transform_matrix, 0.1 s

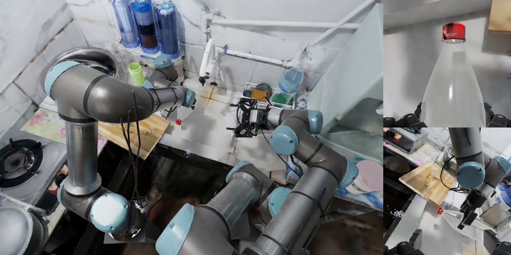R 337 -137 253, 45 69 -57, 86 -17 48, 87. L 555 30 24, -12 -32 -94, 38 86 -34, 78. Camera -136 36 986, 51 -3 -86, -4 -100 1
right matrix: -0.238 0.860 0.451 0.337 0.704 -0.167 0.691 -0.137 0.669 0.482 -0.565 0.253; gripper: 0.087
left matrix: -0.919 0.376 -0.121 0.555 0.394 0.861 -0.322 0.030 -0.017 -0.344 -0.939 0.024; gripper: 0.078

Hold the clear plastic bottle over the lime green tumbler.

right matrix: -0.238 0.860 0.451 0.337 0.703 -0.168 0.691 -0.137 0.671 0.482 -0.564 0.254; gripper: 0.088
left matrix: -0.919 0.375 -0.120 0.556 0.393 0.861 -0.323 0.030 -0.018 -0.344 -0.939 0.025; gripper: 0.038
